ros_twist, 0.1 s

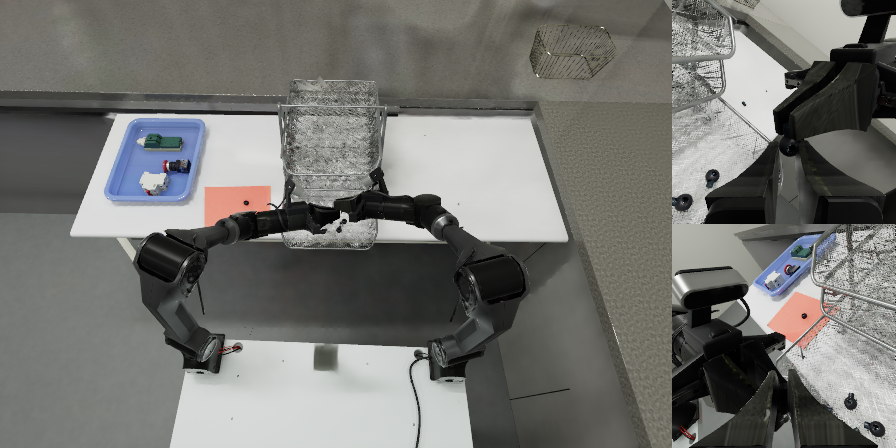R 323 -26 198, 28 89 -35, 74 -43 -52, 6. L 307 -12 177, 30 -93 -21, -74 -36 56, 14. Camera -161 -27 978, 48 1 -88, 3 -100 0

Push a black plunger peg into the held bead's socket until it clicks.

right_twist: {linear: {x: 0.000, y: 0.000, z: 0.000}, angular: {x: 0.07, y: -0.04, z: -0.07}}
right_gripper: {position: 0.001}
left_twist: {linear: {x: 0.000, y: 0.000, z: 0.000}, angular: {x: 0.00, y: 0.00, z: 0.00}}
left_gripper: {position: 0.000}
